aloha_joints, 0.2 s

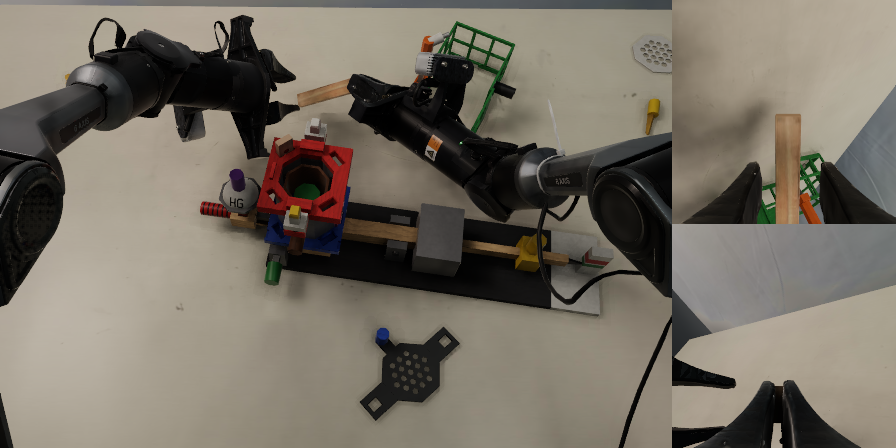R joints 22 129 -63 -24 -54 52, 488 -21 104, 74 64 -18, 42 -66 -63, 7. L joints -14 123 -83 -63 30 -51, 489 74 84, 45 -55 -70, 87 12 47, 33. Camera -4 23 705, 44 -2 -90, -1 -100 1
[-0.247, 2.142, -1.456, -1.105, 0.531, -0.895, 0.33, 0.389, 2.255, -1.099, -0.420, -0.946, 0.901, 0.07]

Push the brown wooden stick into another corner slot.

[-0.243, 2.143, -1.459, -1.092, 0.535, -0.905, 0.33, 0.389, 2.255, -1.099, -0.420, -0.946, 0.901, 0.00]
